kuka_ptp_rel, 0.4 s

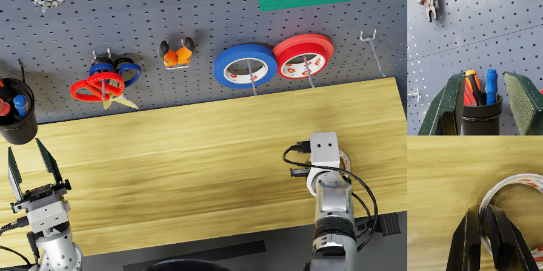R joints -44 -22 1 55 11 34 14, 352 -210 18, 54 7 -84, 13 -99 0, 8. L joints 4 47 -12 -26 -10 -14 52, 271 260 323, 84 33 43, 45 -87 -21, 35. Camera 92 -8 1060, 28 2 -96, 6 -100 0

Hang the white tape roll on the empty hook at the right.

R: PTP_REL {A1 14.17, A2 -2.39, A3 -4.44, A4 -35.18, A5 5.13, A6 13.67, A7 -3.56}
R: GRIP(0.0)
L: GRIP(35.6)
